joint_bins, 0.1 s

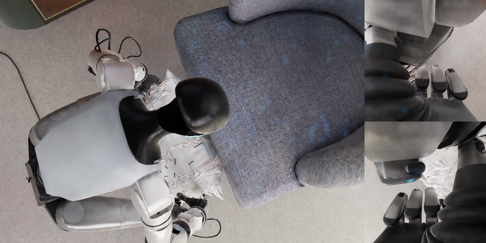R joints -38 -47 31 23 -6 12 5, 87 -153 287, -43 59 -69, -75 19 64, 84, tips -18 -50 141, -18 -158 133, 4 -85 87, 19 -87 83, 34 -91 75. L joints -37 38 -26 42 7 -1 0, 60 236 290, -39 -52 -76, 67 41 -62, 84, tips -24 56 135, -23 162 131, 0 94 84, 15 96 80, 30 99 73. Camera 46 -197 1622, 7 22 -97, 95 -31 0

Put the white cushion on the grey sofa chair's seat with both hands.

128 129 129 127 128 127 128 255 128 128 128 128 128 128 128 128 128 128 128 128 128 128 128 128 127 127 126 128 126 127 255 128 128 128 128 128 128 128 128 128 128 128 128 128 128 128
